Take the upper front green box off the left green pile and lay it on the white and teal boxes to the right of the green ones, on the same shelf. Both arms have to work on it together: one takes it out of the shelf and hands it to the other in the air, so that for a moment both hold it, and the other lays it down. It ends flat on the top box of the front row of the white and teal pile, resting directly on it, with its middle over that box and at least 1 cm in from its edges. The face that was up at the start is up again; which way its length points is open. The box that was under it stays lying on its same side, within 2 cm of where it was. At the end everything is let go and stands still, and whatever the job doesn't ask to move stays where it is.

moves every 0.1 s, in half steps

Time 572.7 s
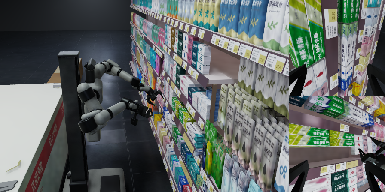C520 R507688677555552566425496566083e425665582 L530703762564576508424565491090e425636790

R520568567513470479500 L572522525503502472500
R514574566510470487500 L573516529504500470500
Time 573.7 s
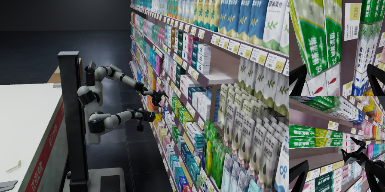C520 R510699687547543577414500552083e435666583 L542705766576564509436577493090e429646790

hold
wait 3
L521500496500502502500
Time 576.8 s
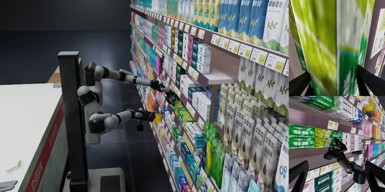C520 R510699687547542578414500552083e435666584 L566709766556583506418556491055e451652777

L492482497502500498490
L476480495
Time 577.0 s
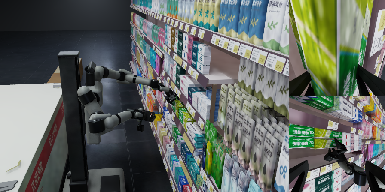C520 R510699687547542578414500552083e435666584 L566707766556583507418556492055e451652777

L460486497
L432494500
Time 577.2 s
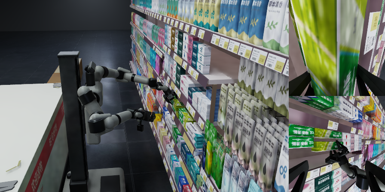C520 R510699687547542578414500552083e435666584 L560705764556582506418557492055e447649780

L415496502
L403488488500506500490
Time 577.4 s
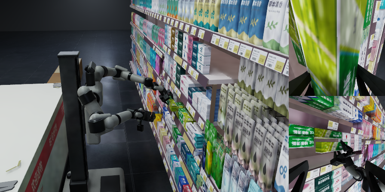C520 R510699687547542578414500552083e435666584 L551704762556583505417556493055e440645784

L398478477500512500490
L422480446502528500490
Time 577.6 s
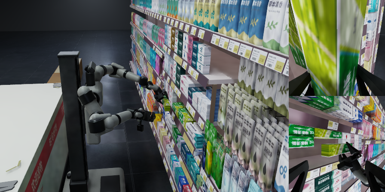C520 R510699688547542578414500552083e435666584 L541702757555583501417555499055e434641787

L451486421502542498490
L476494402500552498490
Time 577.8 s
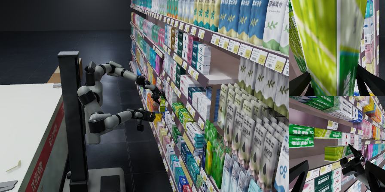C520 R510699688547542578414500551083e435666584 L537700749556583493418556512055e431638787

L481498395500554500490
L487500408502548502490
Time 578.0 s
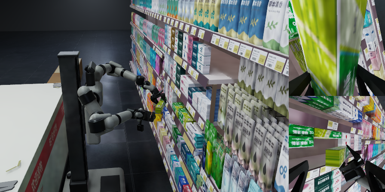C520 R510699688547542578414500551083e435666584 L536699739554583483422556526055e431639787

L487502408500546502490
L492504433500534502490
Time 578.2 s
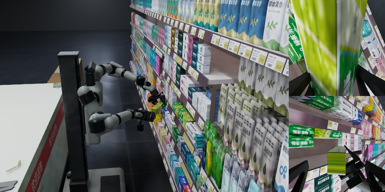C520 R510699688547542578414500551083e435666584 L534699729549583475426556538055e433639786

L497504459500522500490
L503502488502508500490
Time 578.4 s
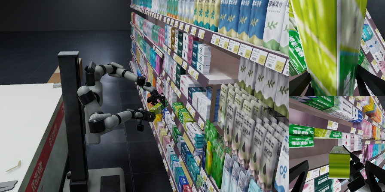C520 R510699688547542578414500551083e435666584 L533699726548583472428555542055e434640786

L506502501
L505502505
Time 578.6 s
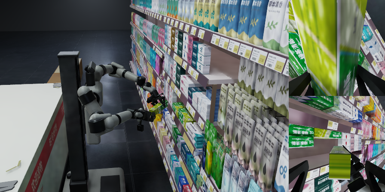C520 R510699688547542578414500551083e435666584 L533700725547584472428555543055e435640786

L507502507
L507500507
